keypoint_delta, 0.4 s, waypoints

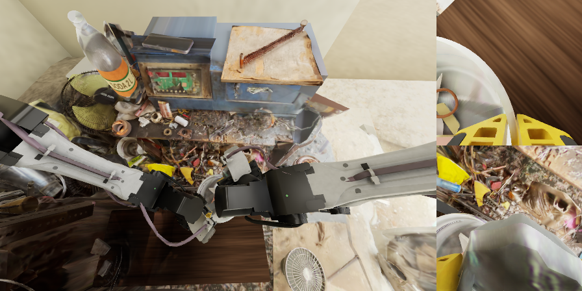R 33 460 121, -29 80 52, 86 -2 52, 71. L -62 560 0, 49 83 -27, -64 14 -75, 6. Camera 586, -3 90 44, 100 4 0

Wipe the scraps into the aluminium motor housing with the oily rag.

R494511453531527455498527458 L461501471462496464464498442
